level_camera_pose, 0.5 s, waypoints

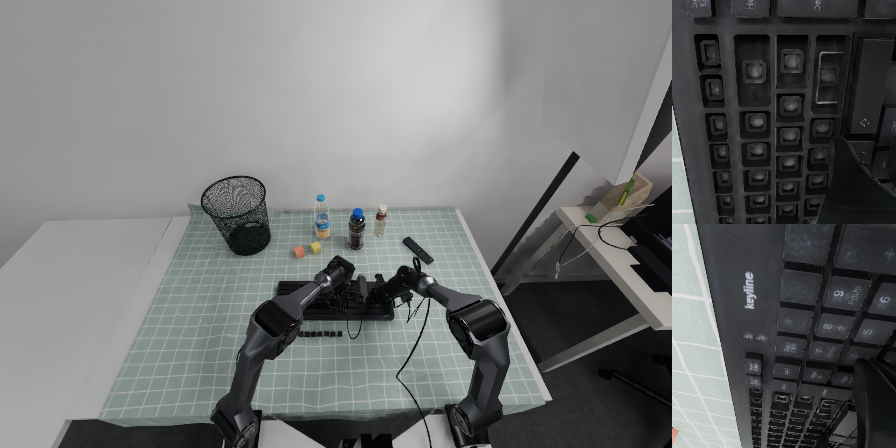R 122 879 431, -42 90 11, 9 17 -98, 0. L 8 878 418, -3 100 -2, -1 -2 -100, 25. Camera 918, 0 74 67, 100 0 0
R530720358458590511509517402000 L502720354497600498499498400025

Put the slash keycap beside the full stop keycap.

R534726354462592506511511401000 L502720355499600498499498400025
